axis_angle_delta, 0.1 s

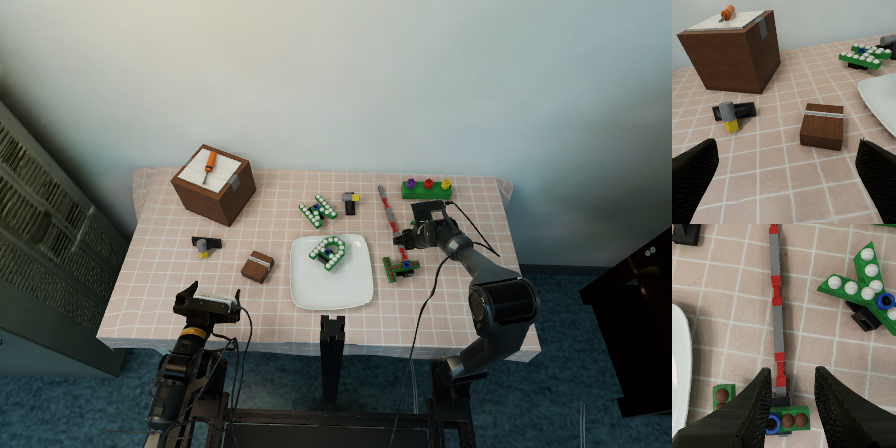R 355 -227 105, 43 8 -90, 18 -98 0, 31. L 173 283 140, 93 -5 -37, -11 -98 -14, 99. Camera -190 -1 1019, 54 -1 -84, 1 -100 2

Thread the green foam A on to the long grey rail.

right position: 1.3 1.2 -2.6; rotation: -0.17 0.93 0.34 4.7; gripper: 3.0
